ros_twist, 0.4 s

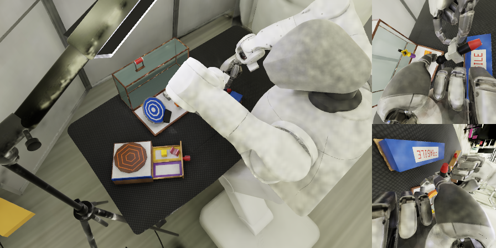R 426 -79 98, -44 57 -69, -78 14 61, 20, tips -38 -83 197, -37 -111 197, -18 -77 99, 1 -78 93, 19 -85 82. L 441 -13 106, 47 -73 -49, -56 18 -81, 22, tips -45 83 195, -44 113 196, -21 74 101, -1 77 95, 18 83 84. Camera -48 557 1043, 40 -33 -86, -64 -76 0

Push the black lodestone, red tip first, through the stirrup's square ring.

right_twist: {linear: {x: 0.011, y: 0.008, z: -0.006}, angular: {x: 0.00, y: 0.00, z: 0.00}}
right_gripper: {position: 0.000}
right_thumb: {thumb_x: 0.000, thumb_y: 0.000, thumb_z: 0.000}
right_index: {index_x: 0.000, index_y: 0.000, index_z: 0.000}
right_middle: {middle_x: 0.000, middle_y: 0.000, middle_z: 0.000}
right_ring: {ring_x: 0.000, ring_y: 0.000, ring_z: 0.000}
right_little: {little_x: 0.000, little_y: 0.000, little_z: 0.000}
left_twist: {linear: {x: -0.010, y: -0.008, z: 0.006}, angular: {x: 0.00, y: 0.00, z: 0.00}}
left_gripper: {position: 0.000}
left_thumb: {thumb_x: 0.000, thumb_y: 0.000, thumb_z: 0.000}
left_index: {index_x: 0.000, index_y: 0.000, index_z: 0.000}
left_middle: {middle_x: 0.000, middle_y: 0.000, middle_z: 0.000}
left_ring: {ring_x: 0.000, ring_y: 0.000, ring_z: 0.000}
left_little: {little_x: 0.000, little_y: 0.000, little_z: 0.000}
